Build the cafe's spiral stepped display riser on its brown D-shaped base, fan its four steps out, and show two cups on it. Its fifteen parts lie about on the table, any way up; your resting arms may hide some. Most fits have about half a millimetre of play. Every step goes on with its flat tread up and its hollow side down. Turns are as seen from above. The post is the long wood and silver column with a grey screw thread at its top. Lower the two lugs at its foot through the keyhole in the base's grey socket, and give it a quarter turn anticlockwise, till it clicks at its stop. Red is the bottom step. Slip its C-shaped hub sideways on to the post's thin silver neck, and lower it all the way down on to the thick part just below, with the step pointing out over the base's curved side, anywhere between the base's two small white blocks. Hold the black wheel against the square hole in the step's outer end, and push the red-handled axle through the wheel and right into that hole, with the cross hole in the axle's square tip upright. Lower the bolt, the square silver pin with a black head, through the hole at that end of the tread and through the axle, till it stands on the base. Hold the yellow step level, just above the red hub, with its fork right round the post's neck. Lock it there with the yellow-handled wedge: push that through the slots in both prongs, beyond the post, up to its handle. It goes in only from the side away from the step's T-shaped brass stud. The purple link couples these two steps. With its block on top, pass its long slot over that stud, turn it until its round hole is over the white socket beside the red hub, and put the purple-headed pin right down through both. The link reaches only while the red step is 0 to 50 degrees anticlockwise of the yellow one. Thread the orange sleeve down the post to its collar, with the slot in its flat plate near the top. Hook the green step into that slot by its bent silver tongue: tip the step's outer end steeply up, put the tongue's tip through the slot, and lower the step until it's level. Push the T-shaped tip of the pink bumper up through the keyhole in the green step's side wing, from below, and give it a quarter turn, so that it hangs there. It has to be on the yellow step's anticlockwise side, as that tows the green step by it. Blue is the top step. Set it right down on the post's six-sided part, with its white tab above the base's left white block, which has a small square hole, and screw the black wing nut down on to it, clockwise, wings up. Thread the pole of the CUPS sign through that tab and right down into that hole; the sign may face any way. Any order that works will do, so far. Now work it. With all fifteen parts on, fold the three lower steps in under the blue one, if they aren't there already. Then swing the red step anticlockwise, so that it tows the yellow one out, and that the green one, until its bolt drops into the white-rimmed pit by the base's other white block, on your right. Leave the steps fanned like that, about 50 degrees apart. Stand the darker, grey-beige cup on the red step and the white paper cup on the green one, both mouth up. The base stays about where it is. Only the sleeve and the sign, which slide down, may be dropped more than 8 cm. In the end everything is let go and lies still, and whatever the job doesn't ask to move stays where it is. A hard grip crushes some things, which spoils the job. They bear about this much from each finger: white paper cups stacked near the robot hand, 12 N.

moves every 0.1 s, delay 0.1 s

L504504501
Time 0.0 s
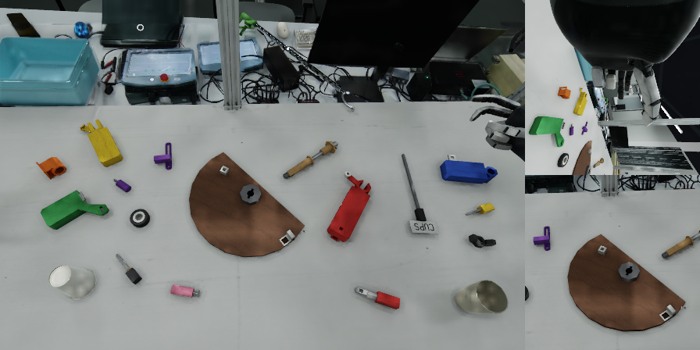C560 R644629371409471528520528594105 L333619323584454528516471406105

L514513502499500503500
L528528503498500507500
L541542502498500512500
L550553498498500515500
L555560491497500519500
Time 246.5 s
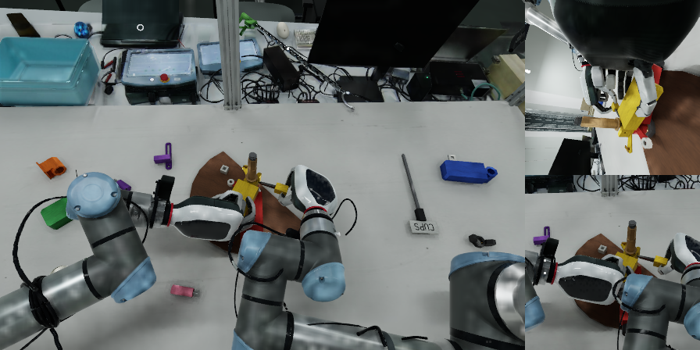C560 R527687347436570531544501590024 L493684332520586547408500540063

R497501500
R497500500
R497500500
R500500500
hold
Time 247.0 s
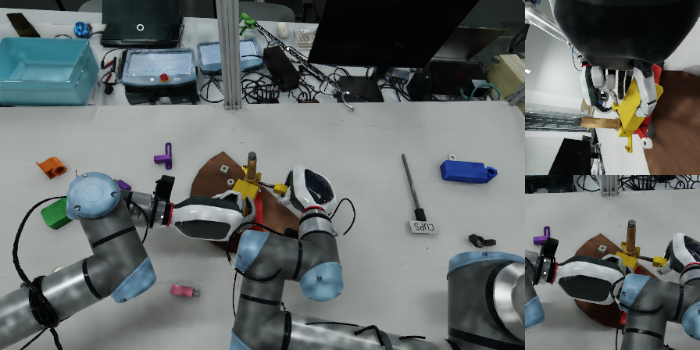C560 R527688347436570531544501590024 L493684332520586547408500540063

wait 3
R501500499
R501500499500500499490
R502500498
R502501498
R500500499502500499490
R499501499504500498490
R498501499504500498490
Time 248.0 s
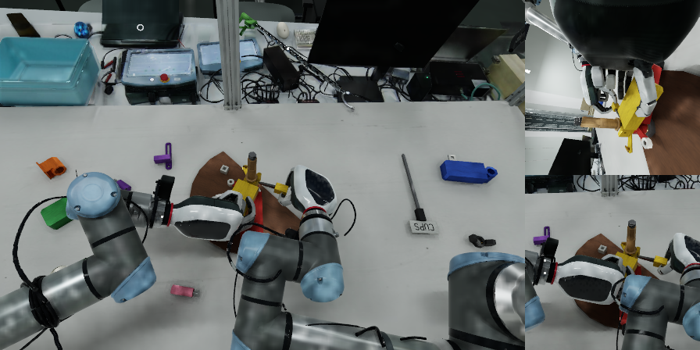C560 R528687347437571532544499590024 L493684332520586547408500540063

R497501500500500500490
R497499501496500502490
R498499501494500503490
R497497501494500503490
R497499501498500501490
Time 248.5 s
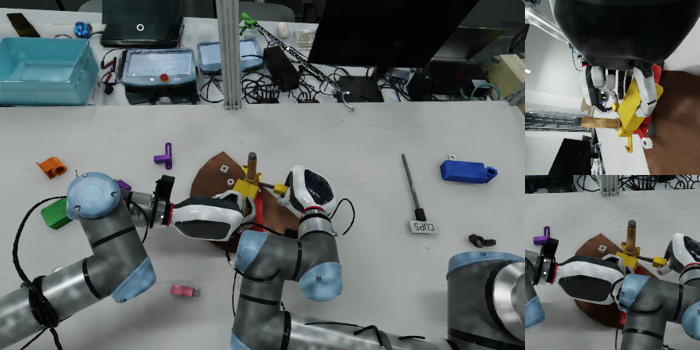C560 R527688347436571530544502590024 L493684332520586547408500540063

R497499501502500499490
R496499501506500498490
R495499501507499498490
R495499501502499500490
R500500500500500500490
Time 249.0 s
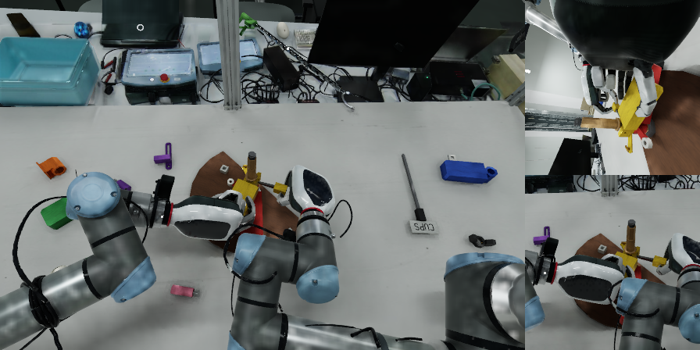C560 R527688347438571533544497590024 L493684333520586547408500540063

R500500500500500500490
hold
hold
hold
hold
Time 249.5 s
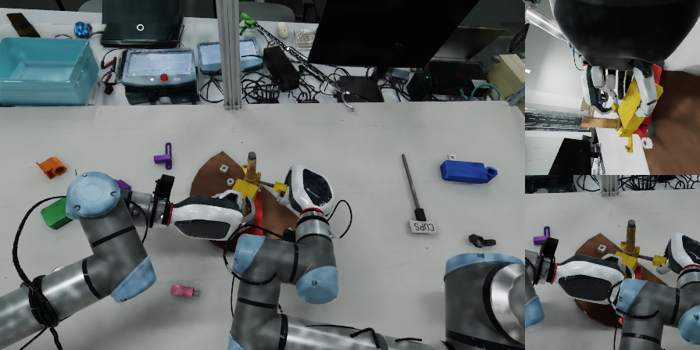C560 R527688348438571533543496590024 L493684333520586547408500540063

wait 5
R500500499499500501490
R501500498
R501500497498500502490
R502499498498500502490
R502499498497500503490
R502499501500500501490
R501500503503500499490
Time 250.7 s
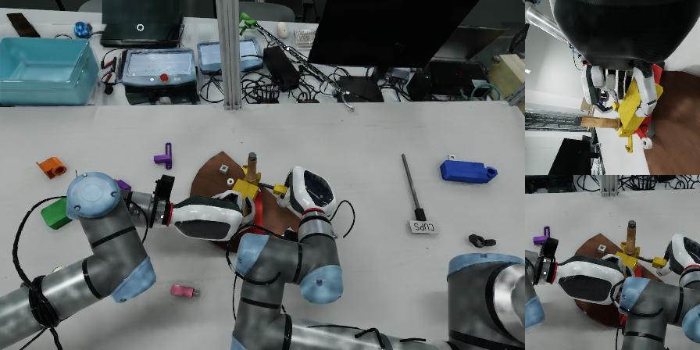C560 R527688346436570531543500590024 L493684333520586547408500540063

R500500503505500498490
R498499502501500500490
R498497502497500502490
R498497502496500502490
R498497502496500502490
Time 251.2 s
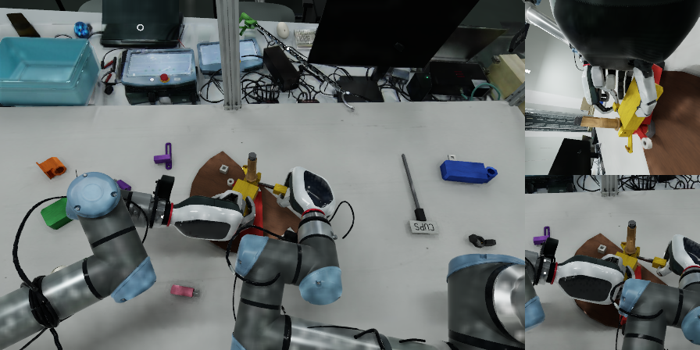C560 R527688346436570531543500590024 L493684333520586547408500540063

R497497501495500502490
R497498501496500502490
R497498502500500501490
R497499503505500499490
R497499502505500499490
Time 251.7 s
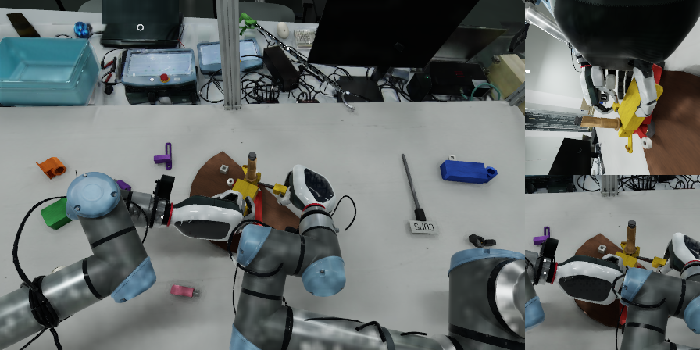C560 R527688347435571528543504590024 L493684333520586547408500540063

R500500500500500500490
R500500500500500500490
hold
hold
hold
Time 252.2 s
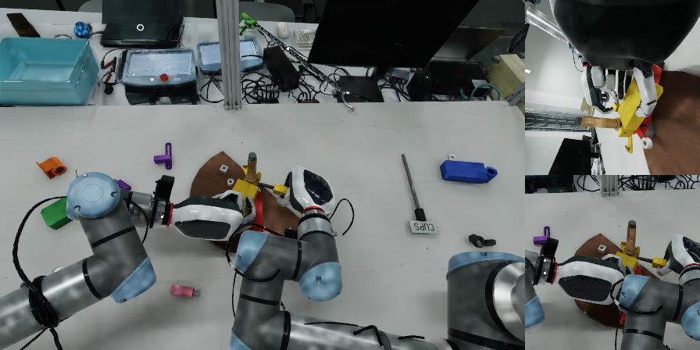C560 R527689347436571530543501590024 L493684333520586547408500540064

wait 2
R500498501
R501497500
R501497500
R502497500501501501490
R503498501
R502498502502501500490
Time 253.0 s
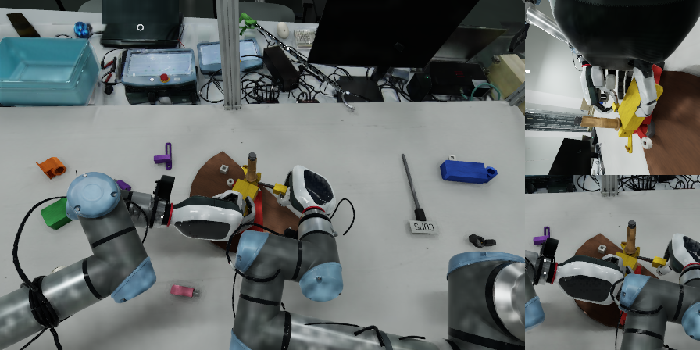C560 R527688347436571530544501590024 L493684333520586547408500540064

R501500501503500498490
R500501502504500498490
R499501500501500499490
R498500500498500501490
R499499499496500501490
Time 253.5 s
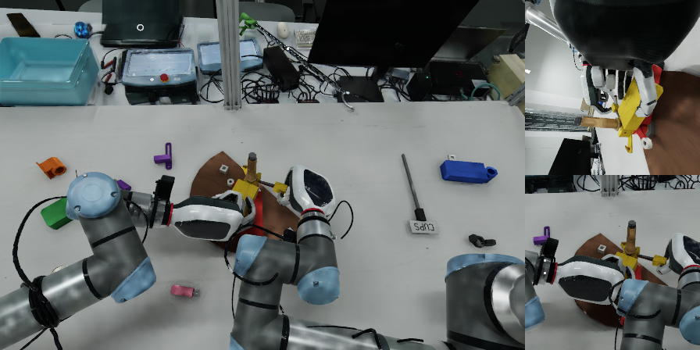C560 R527687347437570533544498590024 L493684332520586547408500540064

R499499500496500502490
R498501499496500502490
R498501500496500502490
R497501500499500501490
R498500502502499499490
